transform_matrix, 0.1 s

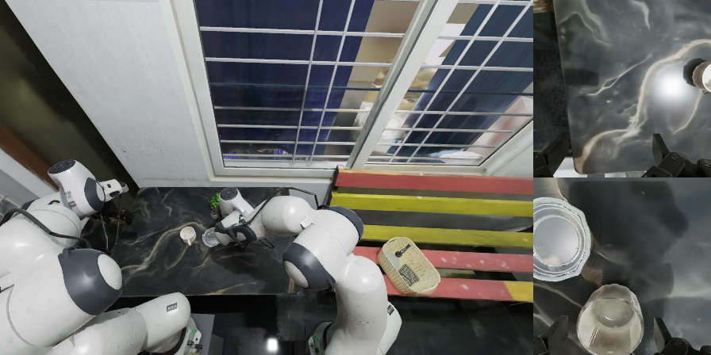R 416 130 63, 1 1 -100, 74 -67 0, 88. L 357 588 246, 0 -1 -100, 1 -100 1, 87. Camera -47 -20 1081, 64 0 -77, 4 -100 3
right matrix: 0.667 0.745 0.007 0.416 0.745 -0.667 0.013 0.130 0.014 -0.003 -1.000 0.063; gripper: 0.088
left matrix: 1.000 0.010 0.000 0.357 0.010 -1.000 -0.007 0.588 0.000 0.007 -1.000 0.246; gripper: 0.087

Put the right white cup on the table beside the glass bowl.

right matrix: 0.669 0.743 -0.005 0.400 0.743 -0.669 0.006 0.107 0.001 -0.008 -1.000 0.137
left matrix: 1.000 0.010 -0.001 0.357 0.010 -1.000 -0.006 0.588 -0.001 0.006 -1.000 0.246; gripper: 0.088
